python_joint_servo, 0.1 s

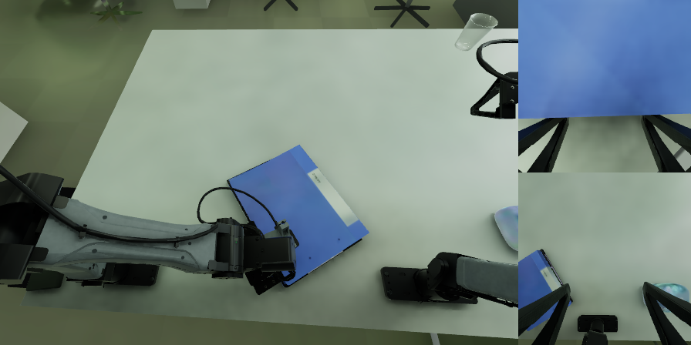R joints -12 77 98 -84 -7 -12, 275 -412 310, 46 2 -89, 3 -100 0, 98. L joints -86 104 61 -33 -7 -27, 47 16 21, 14 -22 -97, -85 -52 0, 98. Camera -31 5 618, 47 4 -88, 5 -100 -2
right.servo_j([-0.209, 1.344, 1.704, -1.467, -0.114, -0.208])
right.gripper.move(0.098)
left.servo_j([-1.500, 1.823, 1.060, -0.571, -0.123, -0.465])
left.gripper.move(0.098)

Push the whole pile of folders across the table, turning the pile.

left.servo_j([-1.473, 1.985, 1.275, -0.641, -0.170, -0.625])
